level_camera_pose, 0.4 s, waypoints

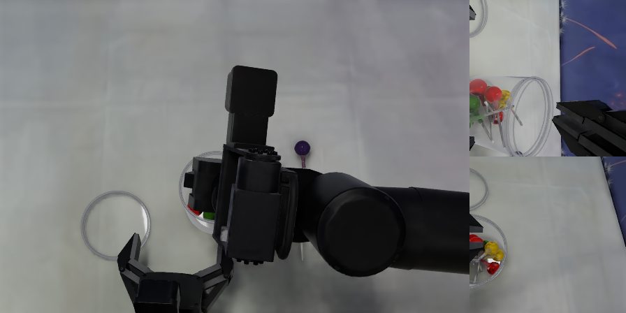R -29 709 192, -23 90 38, 97 26 -2, 11. L -74 798 134, 6 34 94, 100 -2 -6, 107. Camera 862, 0 96 29, 100 0 0
R493677298477590538597526498011 L481699284506534594600498494107

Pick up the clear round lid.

R492677298476589538597526498010 L471697281488554583599499515102
